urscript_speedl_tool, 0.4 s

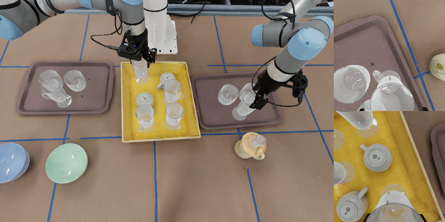R -82 642 522, -1 100 0, -97 -1 25, 73. L 392 652 368, 0 100 1, -33 1 -95, 87. Camera 809, 5 91 42, 100 -5 0

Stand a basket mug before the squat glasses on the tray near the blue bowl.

speedl(in_tool([0.012, 0.170, -0.114, 0.00, 0.00, 0.00]), a=5) # right
rq_move(160) # right
speedl(in_tool([-0.170, 0.028, -0.113, 0.00, 0.00, 0.00]), a=5) # left
rq_move(0) # left
